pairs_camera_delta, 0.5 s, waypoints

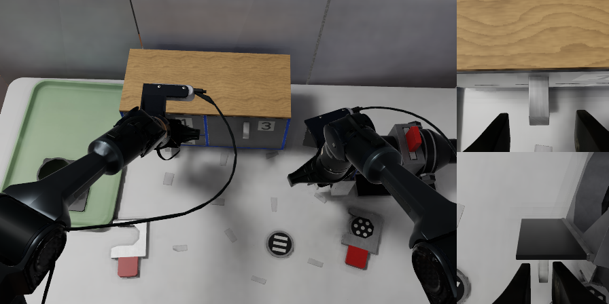R 189 52 914, 0 36 93, 94 -31 12, 13. L -135 -41 950, 2 -4 100, 100 5 -2, 40. Camera 956, 0 -45 -90

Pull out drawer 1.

R: position x=+6 y=-23 z=-37 rotation rx=+1.3 ry=+0.2 rz=+1.8 grip=-1 | L: position x=+0 y=-5 z=+14 rotation rx=+1.5 ry=+0.4 rz=-0.5 grip=-1
